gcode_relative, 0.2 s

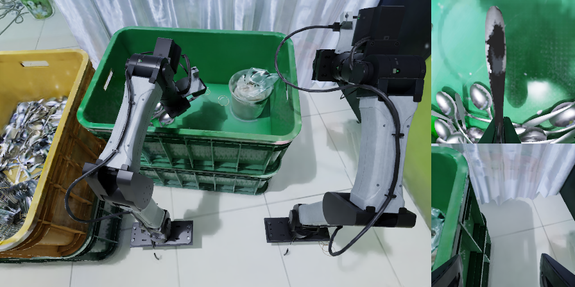R 330 -253 522, 78 -6 -62, -8 -100 0, 59. L 331 147 367, 32 -8 -94, -82 -53 -24, 4. Camera -120 33 941, 48 0 -87, -3 -100 -2

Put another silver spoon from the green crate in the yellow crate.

T1 G91 G1 X0.0 Y0.0 Z0.0 A0.0 B0.0 C0.0 S59.9
T2 G91 G1 X0.1 Y-0.2 Z0.4 A0.0 B0.0 C0.0 S0.0
